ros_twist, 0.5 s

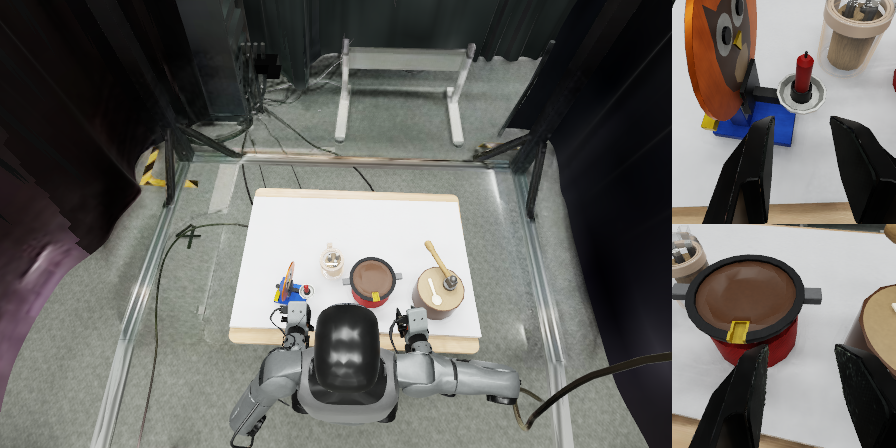R 199 -165 187, 89 17 -43, 18 -98 -1, 37. L 211 134 158, 86 -2 -51, -4 -100 -3, 32. Camera -124 22 1224, 50 1 -87, 2 -100 0

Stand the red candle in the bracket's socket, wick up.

right_twist: {linear: {x: 0.000, y: 0.000, z: 0.000}, angular: {x: 0.00, y: 0.00, z: 0.00}}
right_gripper: {position: 0.038}
left_twist: {linear: {x: -0.025, y: 0.002, z: 0.021}, angular: {x: -0.01, y: -0.04, z: -0.15}}
left_gripper: {position: 0.032}
